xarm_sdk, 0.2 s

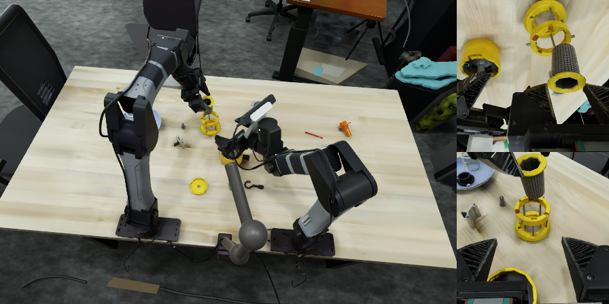R 352 24 114, 60 72 -34, 77 -64 0, 92. L 424 113 167, 16 -37 -92, 98 13 12, 51. Camera -170 -8 846, 50 3 -87, 9 -100 2
right.set_servo_cartesian([352.1, 23.8, 113.9, 179.4, -70.1, 50.8])
right.set_gripper_position(842)
left.set_servo_cartesian([424.1, 113.1, 167.0, 172.6, 22.4, 94.4])
left.set_gripper_position(470)

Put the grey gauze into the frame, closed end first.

right.set_servo_cartesian([352.2, 23.8, 114.1, 179.3, -70.1, 50.9])
right.set_gripper_position(850)
left.set_servo_cartesian([418.0, 111.9, 152.3, 174.1, 21.3, 95.4])
left.set_gripper_position(417)
